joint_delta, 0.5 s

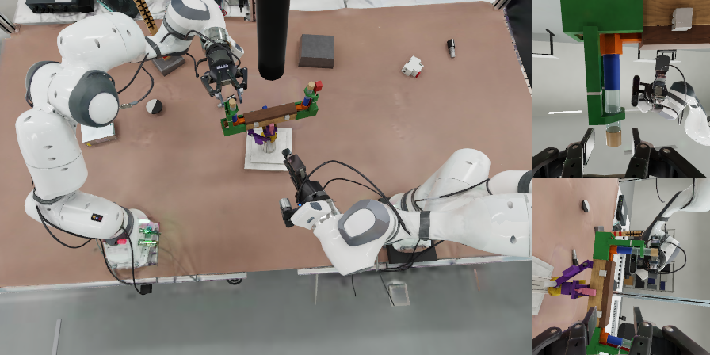R joints 53 -33 48 -151 -69 125 31, 115 -64 386, 90 36 -25, 21 14 97, 44. L joints -19 34 -17 -84 -58 55 -58, 281 84 424, -98 -21 0, 21 -98 -5, 43. Camera -177 11 1164, 29 -1 -96, -6 -100 0

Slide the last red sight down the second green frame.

R500500500500500500500501 L508523500535504488491515
